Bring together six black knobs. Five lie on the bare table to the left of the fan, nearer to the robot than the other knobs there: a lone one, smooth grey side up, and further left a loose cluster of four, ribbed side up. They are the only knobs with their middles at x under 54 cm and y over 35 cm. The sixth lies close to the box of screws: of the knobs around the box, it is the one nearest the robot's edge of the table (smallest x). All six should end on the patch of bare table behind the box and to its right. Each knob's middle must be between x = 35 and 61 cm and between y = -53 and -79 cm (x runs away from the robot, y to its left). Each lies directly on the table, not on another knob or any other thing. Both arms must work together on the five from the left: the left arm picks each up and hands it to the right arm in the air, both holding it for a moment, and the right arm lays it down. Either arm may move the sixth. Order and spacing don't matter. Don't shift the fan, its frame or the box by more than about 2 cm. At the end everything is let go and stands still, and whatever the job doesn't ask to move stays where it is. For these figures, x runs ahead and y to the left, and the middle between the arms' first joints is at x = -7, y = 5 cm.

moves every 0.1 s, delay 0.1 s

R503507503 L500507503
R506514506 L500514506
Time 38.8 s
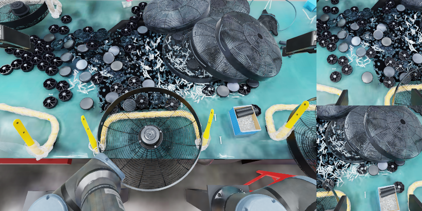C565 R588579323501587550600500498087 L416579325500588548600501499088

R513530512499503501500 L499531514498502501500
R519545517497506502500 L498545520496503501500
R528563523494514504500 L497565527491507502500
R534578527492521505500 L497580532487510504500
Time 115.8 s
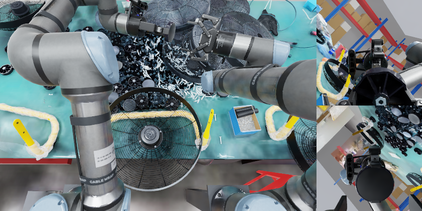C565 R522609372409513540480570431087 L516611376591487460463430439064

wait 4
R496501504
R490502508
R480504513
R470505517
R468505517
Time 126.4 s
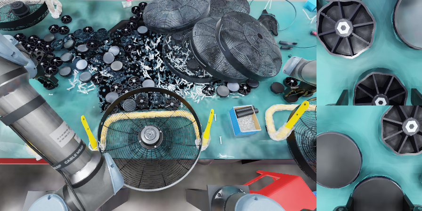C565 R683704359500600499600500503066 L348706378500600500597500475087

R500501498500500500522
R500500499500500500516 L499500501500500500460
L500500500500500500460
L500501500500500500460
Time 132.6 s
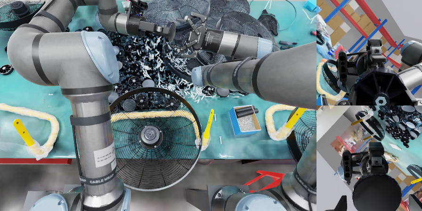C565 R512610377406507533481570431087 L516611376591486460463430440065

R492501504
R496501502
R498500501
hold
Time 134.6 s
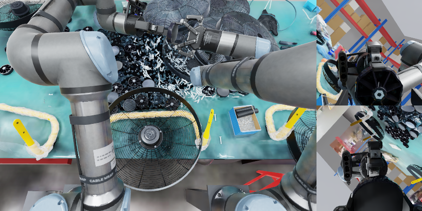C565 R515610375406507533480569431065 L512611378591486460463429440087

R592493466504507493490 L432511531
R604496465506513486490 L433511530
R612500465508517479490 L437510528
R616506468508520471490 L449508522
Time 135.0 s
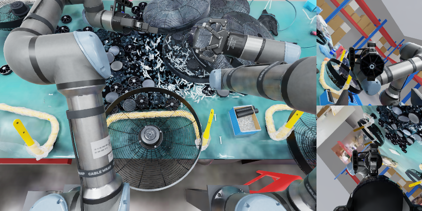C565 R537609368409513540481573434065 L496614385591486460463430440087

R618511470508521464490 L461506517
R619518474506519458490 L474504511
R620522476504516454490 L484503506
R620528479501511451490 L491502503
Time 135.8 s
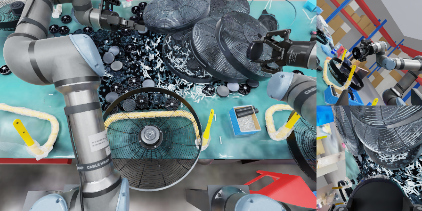C565 R594619361450563560524576440065 L486615389591486460463430440087

R615549489480485452490
R610556490476479456490
R606563492473475459490
R599572493469470465490
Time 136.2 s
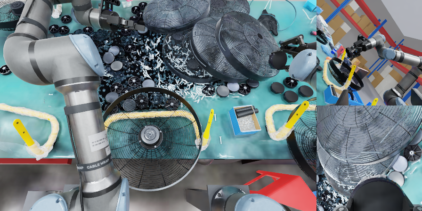C565 R621632359474587542558549435065 L486615389591486460462430440087

R593579494466466470490
R582589495466466477490
R573596495467466482490
R558599496472472488490
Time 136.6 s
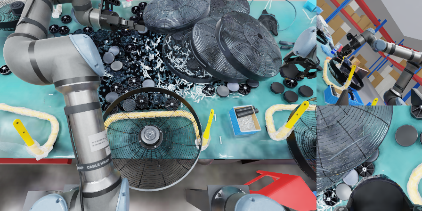C565 R643652358490599512583515446065 L486615389591486460462430440087

R546601497478477493490
R533593498485484496490
R523584499491490498490
R514568499495495499490
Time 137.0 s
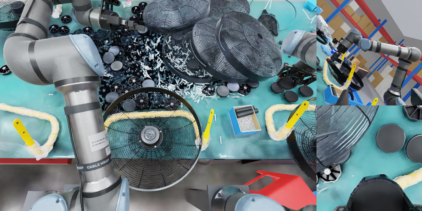C565 R653675358496600493592501460065 L486615389591486460462429440087

R509554499497497500490
R505536499
R503523498
R502513499
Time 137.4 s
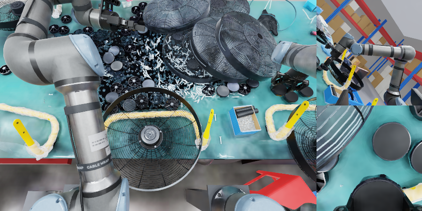C565 R655687358496599490593500462065 L486615389591486460463429440087

R501507499
R501504499
hold
hold
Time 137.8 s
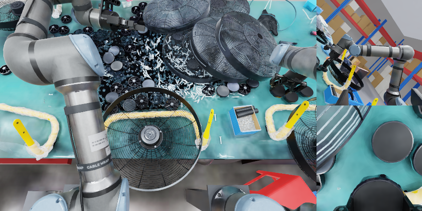C565 R655689358496599490593500463065 L486615389591486460463430440087

hold
R500498500
R500498500
R500498500
R500498500
R500498500
R500498501
hold
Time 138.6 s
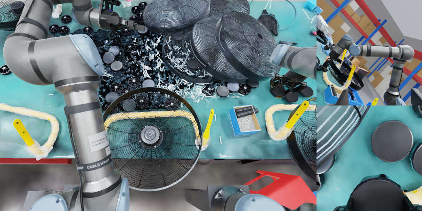C565 R656689358496599490593500463065 L486615389591486460463430440087

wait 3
R500507500
R499515499
R499528499
R499541497500501500490
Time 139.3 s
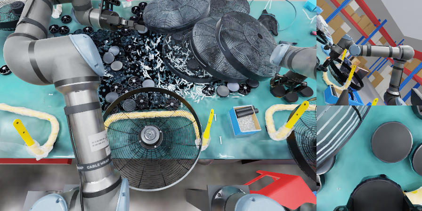C565 R656690358496599490593500462065 L486615389591486460463430440087

R499543497
R499542498
R499535498
R499528498
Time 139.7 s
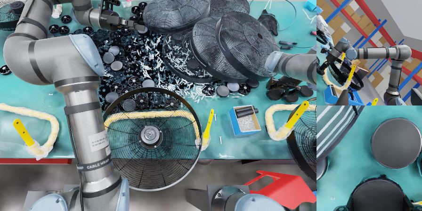C565 R656699358496599491592500462065 L486615389591486460463430440087

R499520498
R499513498
R499509498
R499506498
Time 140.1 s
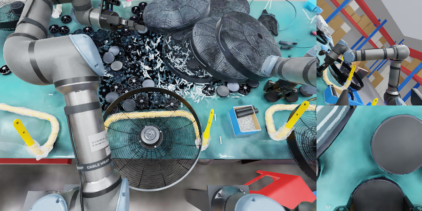C565 R656703358496599491592500462065 L486615389591486460463430440087

R499504499
R500502499
hold
hold
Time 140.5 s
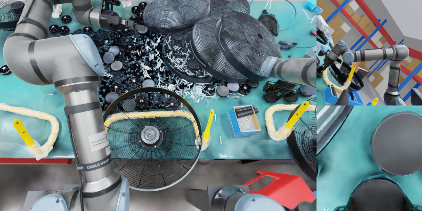C565 R655704357496599490592500462065 L486615389591486460463430440087

hold
R500500500500500500522
R500499500500500500522
R500499500500500500522
R500499500500500500522
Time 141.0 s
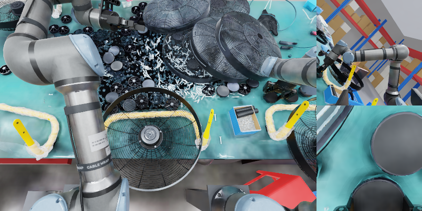C565 R655704357496599490592500462070 L486615389591486460463430440087

R500492500500500500517
R500486500
R500469500
R500453501
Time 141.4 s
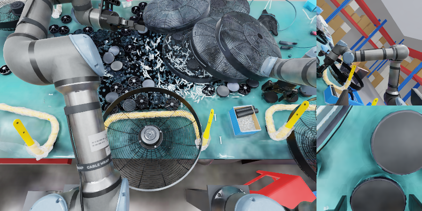C565 R655703357496599490592500462087 L486615389591486460463430440087

R500432502
R501415502
R501404502
R500397501
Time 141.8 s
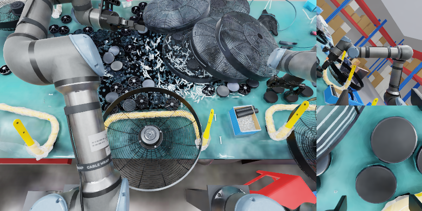C565 R655687357496599490592500462087 L486615389591486460463430440087

R500399501
R500404500
R500416500
R500426500
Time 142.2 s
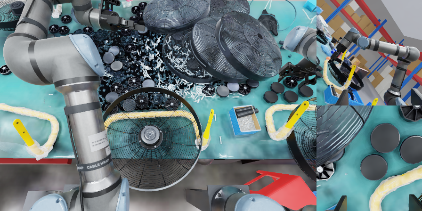C565 R655665357496599490592500462087 L486615389591486460463430440087

R500442500
R500455500
R500469500
R500480500
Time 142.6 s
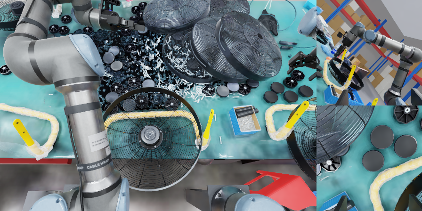C565 R655652357496599490592500462087 L486615389591486460463430440087

R500487501
R500491501
R500494501
R500497501
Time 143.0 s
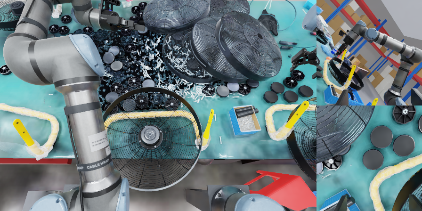C565 R655649357496599490592500462087 L486615389591486460463430440087

hold
hold
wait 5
R500502499
hold
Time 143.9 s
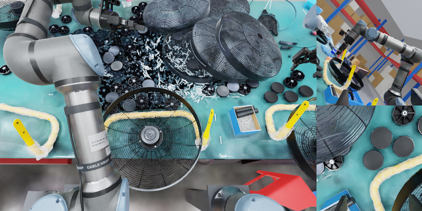C565 R655649358496599491592500462087 L486615389591486460463430440087

hold
hold
hold
hold
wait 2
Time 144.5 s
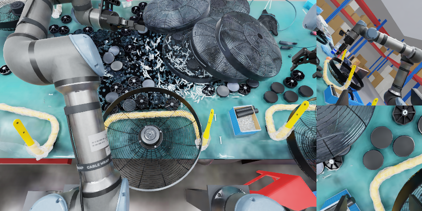C565 R655649357496599490592500462087 L486615389591486460463430440087

hold
hold
hold
hold
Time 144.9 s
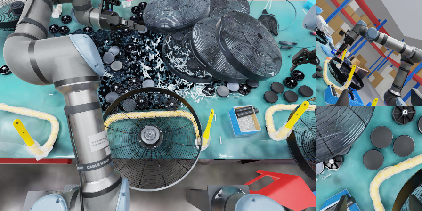C565 R655649357496599490592500462087 L486615389591486460463430440087

hold
hold
hold
hold
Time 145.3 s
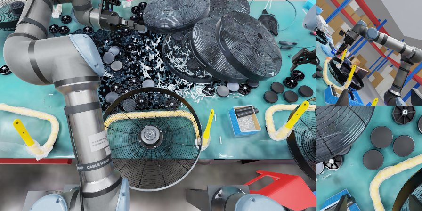C565 R655649357496599490592500462087 L486615389591486460463430440087

done
